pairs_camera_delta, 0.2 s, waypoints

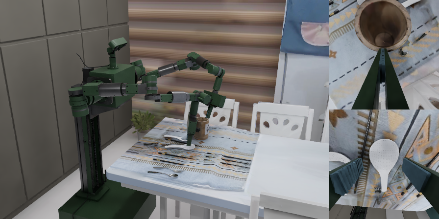R 140 182 1852, -12 93 34, -6 34 -94, 71. L 270 42 1992, -27 96 11, -61 -26 75, 0. Camera 851, 0 -94 -34

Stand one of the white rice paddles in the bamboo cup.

R: position x=-4 y=+8 z=+2 rotation rx=+0.0 ry=+0.1 rz=+0.3 grip=-1 | L: position x=+0 y=+0 z=+0
